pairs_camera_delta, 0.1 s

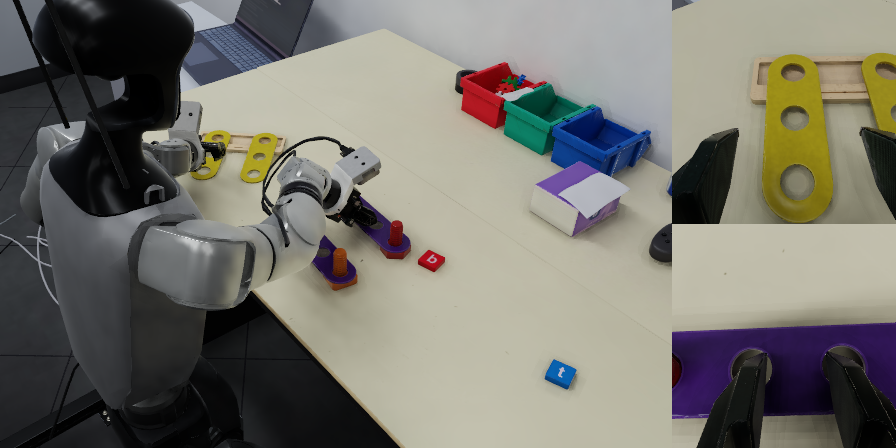R 50 -17 1111, 60 29 75, 52 56 -64, 34. L -247 -140 1220, 10 -22 97, 99 8 -8, 71. Camera 708, 0 -78 -63

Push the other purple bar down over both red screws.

R: position x=+0 y=+4 z=-5 rotation rx=-0.5 ry=+0.1 rz=+0.6 grip=-7 | L: rotation rx=-0.1 ry=+0.0 rz=+0.0 grip=+1
